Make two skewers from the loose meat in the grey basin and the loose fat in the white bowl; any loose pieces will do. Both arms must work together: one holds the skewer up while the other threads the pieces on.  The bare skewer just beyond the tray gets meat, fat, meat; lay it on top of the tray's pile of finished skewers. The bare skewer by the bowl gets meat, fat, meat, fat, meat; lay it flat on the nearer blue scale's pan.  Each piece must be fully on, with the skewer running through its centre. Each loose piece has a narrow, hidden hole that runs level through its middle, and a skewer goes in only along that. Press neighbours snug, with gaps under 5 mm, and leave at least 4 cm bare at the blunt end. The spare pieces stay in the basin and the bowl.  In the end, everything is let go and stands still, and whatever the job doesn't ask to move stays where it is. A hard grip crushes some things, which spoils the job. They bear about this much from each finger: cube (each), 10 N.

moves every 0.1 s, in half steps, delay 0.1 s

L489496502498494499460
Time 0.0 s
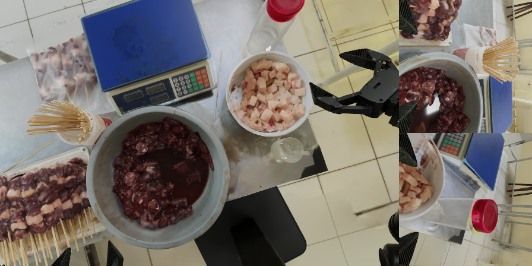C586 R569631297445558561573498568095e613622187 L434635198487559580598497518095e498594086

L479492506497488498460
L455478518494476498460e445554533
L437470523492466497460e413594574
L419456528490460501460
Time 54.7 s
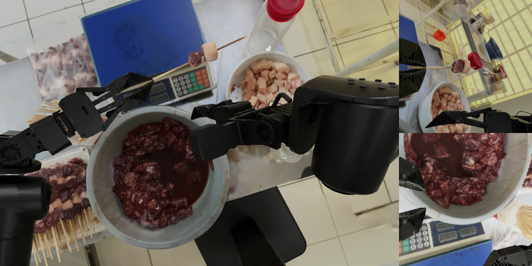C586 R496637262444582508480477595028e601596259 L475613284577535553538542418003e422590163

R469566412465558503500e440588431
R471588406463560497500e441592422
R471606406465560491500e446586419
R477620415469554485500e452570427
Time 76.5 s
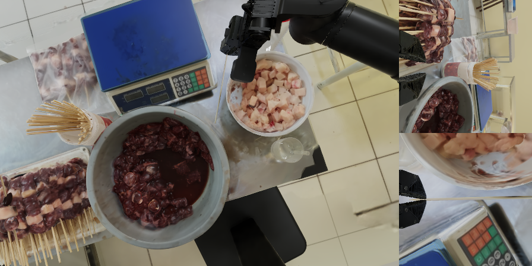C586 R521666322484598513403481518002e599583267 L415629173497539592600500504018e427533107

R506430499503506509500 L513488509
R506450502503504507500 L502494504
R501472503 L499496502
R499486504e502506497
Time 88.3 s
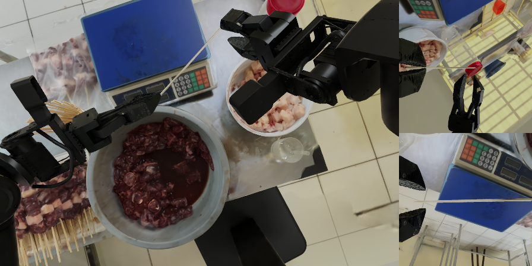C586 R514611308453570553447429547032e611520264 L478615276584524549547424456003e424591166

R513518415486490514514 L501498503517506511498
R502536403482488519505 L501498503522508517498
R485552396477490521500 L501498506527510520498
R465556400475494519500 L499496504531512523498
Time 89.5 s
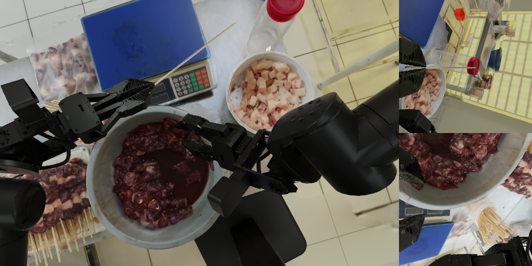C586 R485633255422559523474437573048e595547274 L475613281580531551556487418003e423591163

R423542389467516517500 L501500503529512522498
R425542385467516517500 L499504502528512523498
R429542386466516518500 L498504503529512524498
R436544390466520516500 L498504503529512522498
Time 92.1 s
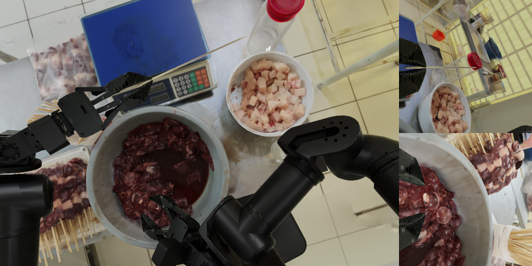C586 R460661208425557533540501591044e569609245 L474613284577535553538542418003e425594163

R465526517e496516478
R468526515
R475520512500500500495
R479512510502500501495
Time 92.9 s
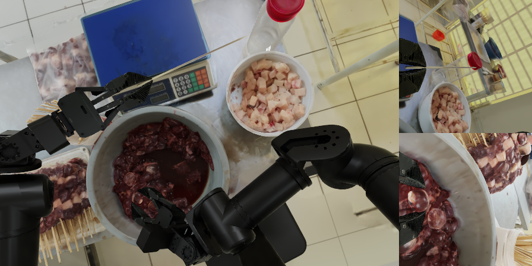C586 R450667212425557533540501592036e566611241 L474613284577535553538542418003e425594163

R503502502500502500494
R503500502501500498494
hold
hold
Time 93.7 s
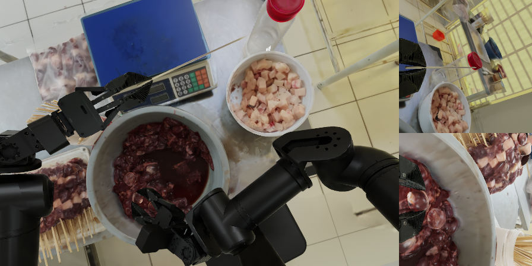C586 R451667212425557533540500592031e567612241 L474613284577535553538542418003e425594163

R498462513
R497442527501496506500
R495426537501494510500e525478538
R504420555502492511500e540472548
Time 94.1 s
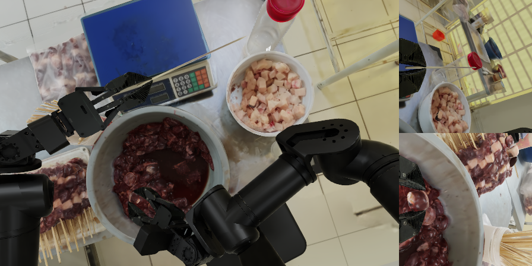C586 R450658215423555531538501592031e569609245 L474613284577535553538542418003e425594163

R514422562504492512500
R541438575508490510500
R562452580509488508500
R583468591511488505500
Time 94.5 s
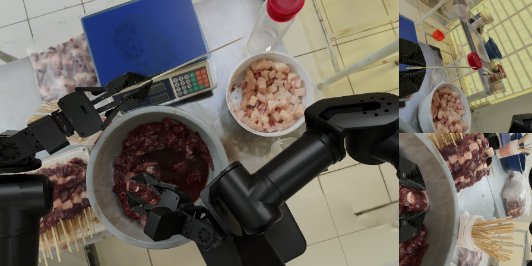C586 R455644227416548526531502595031e582601255 L474613284577535553538542418003e425594163

R595476592512488503500
R603482595512488503500
R604482593512488503500
R606484597513488502500
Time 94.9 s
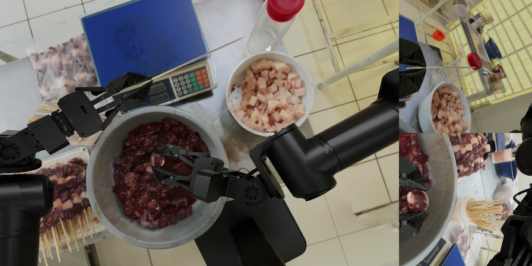C586 R473638243411542519520496598031e607588262 L474613284577535553538542418003e425594163

R605482596512488503500
R603482597512490503500
R605486596513490502500
R606486597513490502500
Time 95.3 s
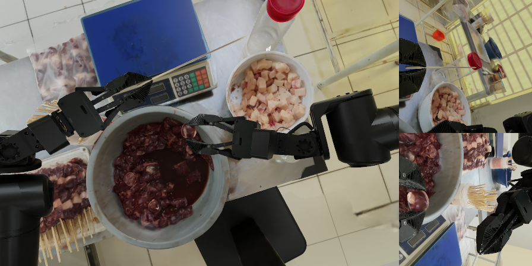C586 R493633260408536512508489599031e631573257 L474613284577535553538542418003e425594163

R606486597512490503500
R605486596512490503500
R605486596512490501500
R595480596514488500500
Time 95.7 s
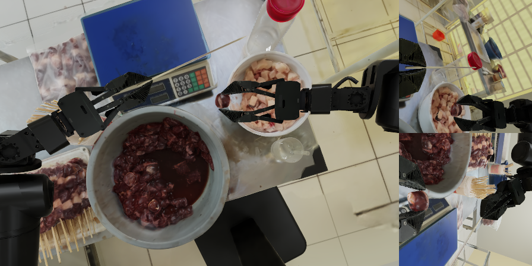C586 R514629277406532504498481598031e643564249 L474613284577535553538542418003e425594163

R586476595517486497500
R566472592522480488500
R552462592525476483500
R531452588527476482500
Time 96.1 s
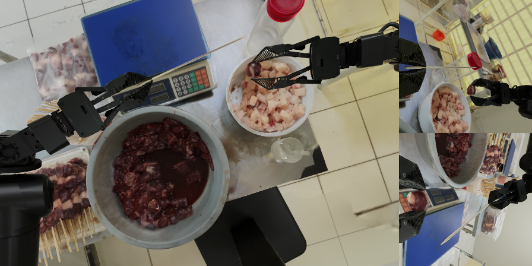C586 R530624294408538494482470594031e645560248 L474613284577535553538542418003e425594163

R516452580528476480500
R500456562522482486500
R490460548514488493500
R486476524508492496500e478488522
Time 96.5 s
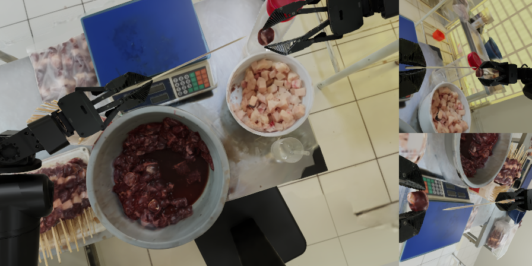C586 R534617308415551487464460584031e640559253 L474613284577535553538542418003e425594163

R484482513e487488513
R491490503
R494494501
hold
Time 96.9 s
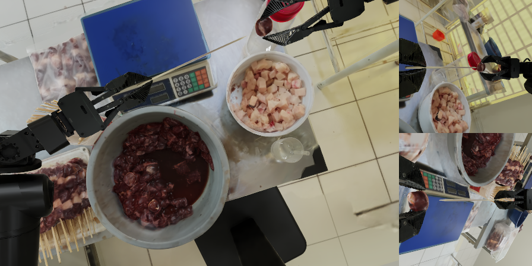C586 R532614311416552487461458582031e638558255 L474613284577535553538542418003e425594163

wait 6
R498502499
R497502498
R491500496
R486500496
R483500493
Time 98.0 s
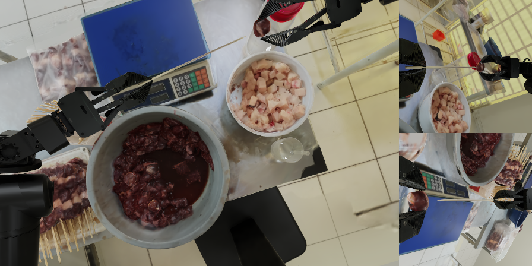C586 R530614310416552487461458582031e638558256 L474613284577535553538542418003e425594163

R481500492
R482500491
R482500491
R478500490
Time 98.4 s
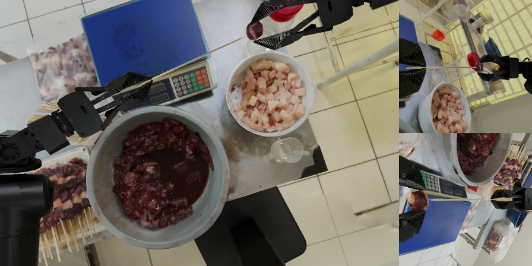C586 R527614308416552487461458582031e637558256 L474613284577535553538542418003e425594163

R474500488
R469498485
R465498484
R458498480
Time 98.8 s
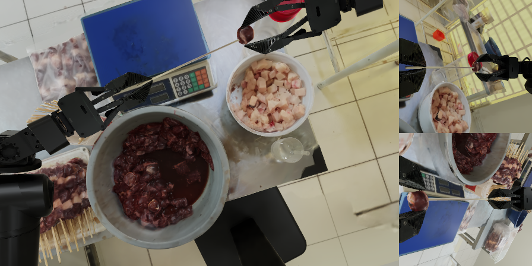C586 R521614306416552487462458582031e636558257 L474613284577535553538542418003e425594163

R453498476
R449498476
R444498472
R444498472
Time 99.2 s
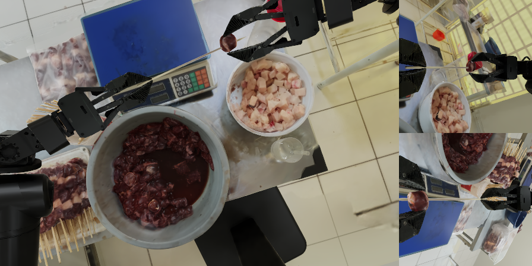C586 R512614302416552487462459583031e633558260 L474613284577535553538542418003e425594163

R445496471
R443494470
R440494467
R441492466
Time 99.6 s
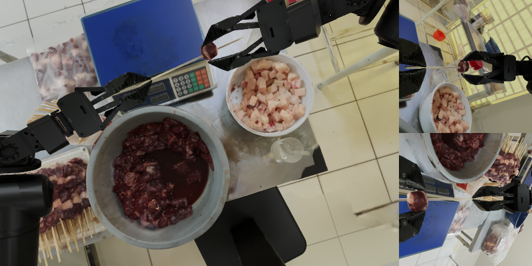C586 R501615297416553488462458583031e628559263 L474613284577535553538542418003e425594163

R444494468
R454494475
R464496478
R476496486
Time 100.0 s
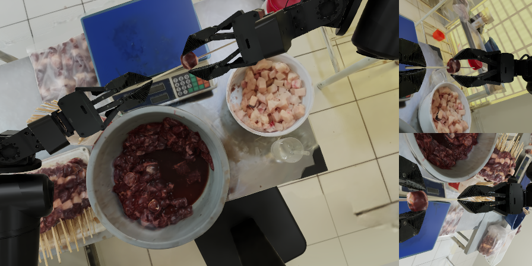C586 R492614292416553488462458582031e623559266 L474613284577535553538542418003e425594163

R485496490
R493496493
R496496495
R496498495
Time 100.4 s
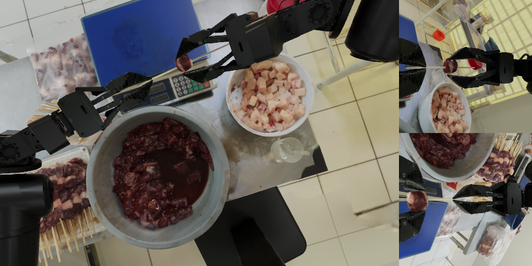C586 R489614291416553487461458582031e621559267 L474613284577535553538542418002e425594163

R496498495
R498496496
R498496496
R498498496
R498498496
hold
R499498497499500502514
R499498497500500500514
R501502503500500500511
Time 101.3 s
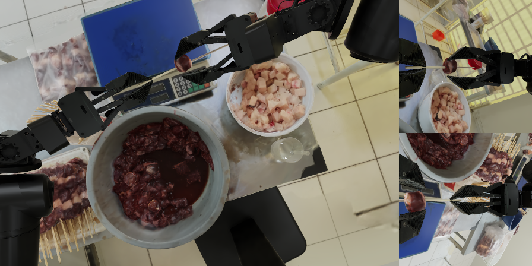C586 R489613290416552486461458582036e621559267 L474613284577535553538542418002e425594163

R502502508500502500505
R503504507
R502502504
hold
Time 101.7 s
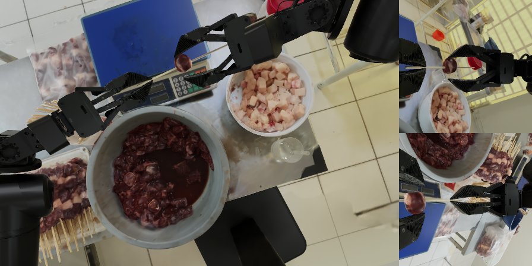C586 R489614290416552487461458582044e621559267 L474613284577535553538542418003e425594163

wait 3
R504498501
R508496503
R522486503
R534478503
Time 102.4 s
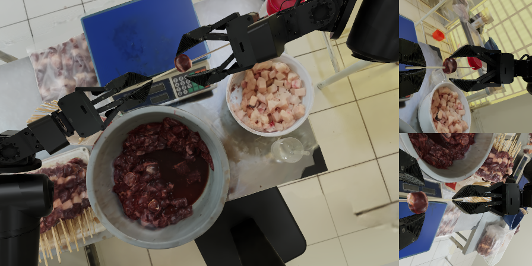C586 R490613291416552487462458582044e623559266 L474613284577535553538542418003e425594163

R550482504497506498500
R560492504492514494500
R567514496486524488500
R569532490483532486500
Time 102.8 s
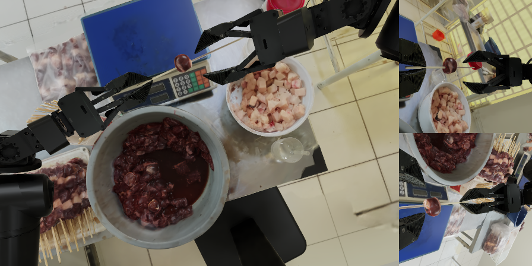C586 R501612291417555491467464587044e631557261 L474613284577535553538542418003e425594163

R570546482479534484500
R573554481476536482500
R573556481476538482500
R570556482478538483500
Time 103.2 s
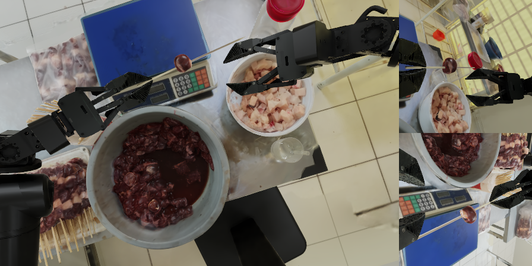C586 R516622289423564503489481598044e640555254 L474613284577535553538542418003e425594163

R568562480479534481500
R565570481482532481500
R557578483486528478500
R555584482486526478500
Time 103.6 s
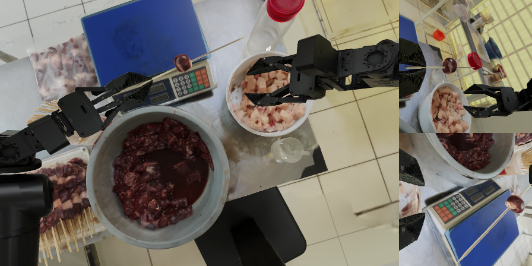C586 R530635287435575513514495599044e643555250 L474613284577535553538542418003e425594163

R551586481486524478500
R554592480487524477500
R547584480488522478500
R542578480489518481500
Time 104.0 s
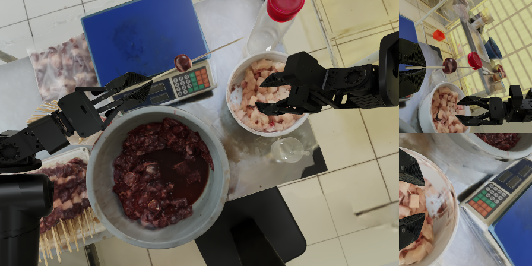C586 R541652284451585517532499595044e641557252 L474613284577535553538542418003e425594163

R528554487493512486500
R519538489494508491500
R506518494498504496500
R503508495
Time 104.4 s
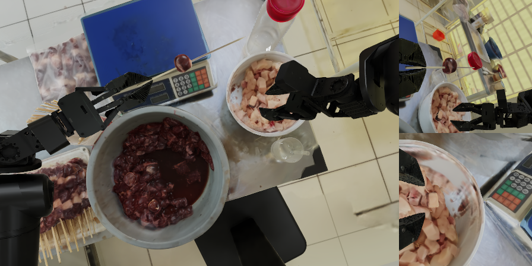C586 R546662282460590517540500591044e639560254 L474613284577535553538542418003e425594163

R498502496
R499502497
R499502497
R499502497
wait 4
R496508499
R493514500
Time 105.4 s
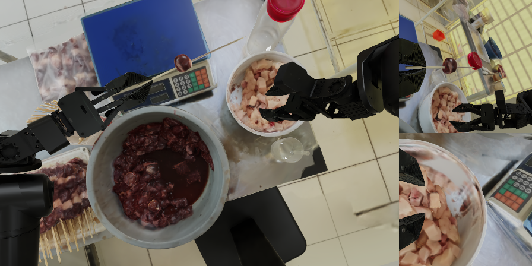C586 R546663282461590517541500591044e638560255 L474613284577535553538542418003e425594163

R488528504
R484540509
R483544508
R482544505
